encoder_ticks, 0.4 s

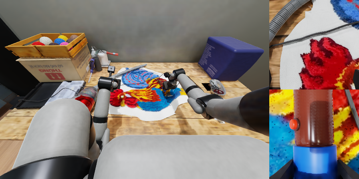R joints -29 10 -9 -64 8 64 -15, 638 -223 54, 37 9 -93, 20 -98 -1, 44. L joints 7 11 -2 -136 -5 77 -2, 564 230 189, 76 13 -64, 0 -98 -19, 89. Torso joints 630. Base. Camera 66 59 627, 70 0 -71, 0 -100 0
1714,2159,1948,1321,2136,2778,1873,44,2124,2168,2028,506,1986,2923,2030,89,630,0,0,2048

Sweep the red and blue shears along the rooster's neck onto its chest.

1717,2145,1951,1306,2137,2804,1900,0,2124,2168,2028,506,1986,2923,2030,89,630,0,0,2049
